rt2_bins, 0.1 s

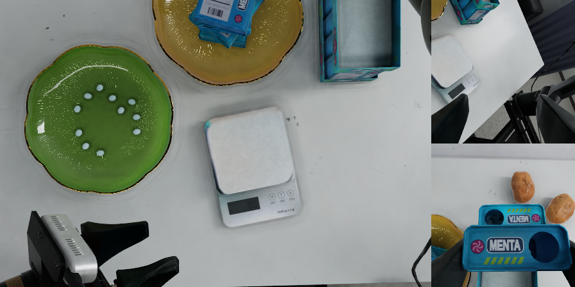R 536 -241 230, 65 0 -76, 2 -100 2, 80. L 176 57 289, 23 -83 -51, -43 -56 71, 63. Camera 288 -29 805, 0 2 -100, -4 -100 -2

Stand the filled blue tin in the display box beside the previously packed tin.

0 128 128 128 128 128 128 68 128 128 128 128 128 128 90
